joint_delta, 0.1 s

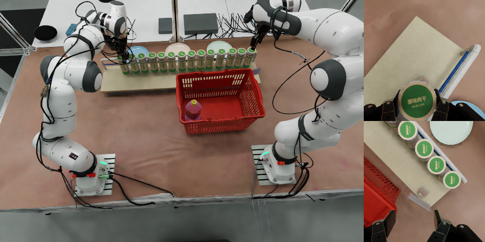R joints -8 -3 18 -111 0 109 -36, 539 -433 346, 0 0 -100, 71 -70 0, 66. L joints -29 38 18 -78 -2 104 -142, 649 363 188, -15 22 -96, 80 60 1, 54. Camera -293 11 1165, 44 -1 -90, -6 -100 -2

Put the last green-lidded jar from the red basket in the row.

R500500500500500500500499 L503510497524493481496460
